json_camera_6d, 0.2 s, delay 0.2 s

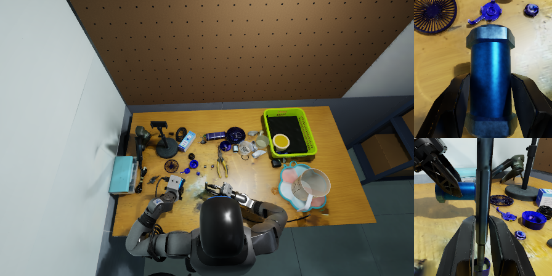R 4 235 959, -95 -31 11, 32 -83 45, 12. L -139 237 973, 16 -15 98, 96 24 -12, 36. Camera 1037, 1 -47 -88
{"right": {"position": [0.004, 0.235, 0.959], "rotation": [0.044, -0.459, -0.887, 0.323, -0.834, 0.448], "gripper": 0.012}, "left": {"position": [-0.139, 0.237, 0.973], "rotation": [0.219, -0.959, -0.181, 0.963, 0.243, -0.119], "gripper": 0.036}}

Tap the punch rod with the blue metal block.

{"right": {"position": [0.004, 0.236, 0.959], "rotation": [0.045, -0.458, -0.888, 0.322, -0.835, 0.447], "gripper": 0.000}, "left": {"position": [-0.130, 0.230, 0.959], "rotation": [0.271, -0.943, -0.192, 0.941, 0.301, -0.153], "gripper": 0.000}}
